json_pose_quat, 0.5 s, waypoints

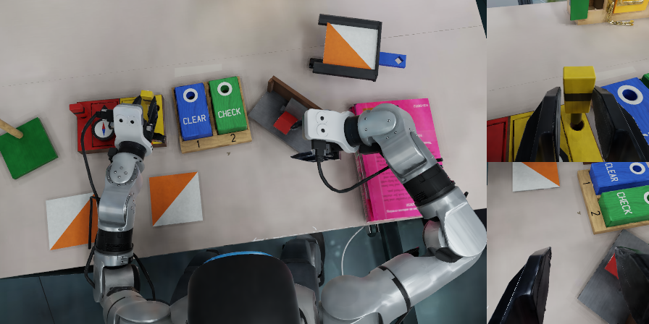R 286 -114 142, 11 75 -65, 99 -12 3, 47. L 412 152 92, 94 -22 -27, -23 -97 2, 22. Camera 81 0 921, 22 -2 -97, -10 -100 0
{"right": {"position": [0.286, -0.114, 0.142], "rotation": [0.267, -0.677, -0.607, -0.319], "gripper": 0.047}, "left": {"position": [0.412, 0.152, 0.092], "rotation": [0.076, 0.793, -0.086, 0.599], "gripper": 0.022}}

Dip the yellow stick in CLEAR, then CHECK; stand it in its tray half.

{"right": {"rotation": [0.268, -0.678, -0.606, -0.318], "gripper": 0.048}, "left": {"position": [0.412, 0.151, 0.076], "rotation": [0.078, 0.793, -0.096, 0.596], "gripper": 0.008}}
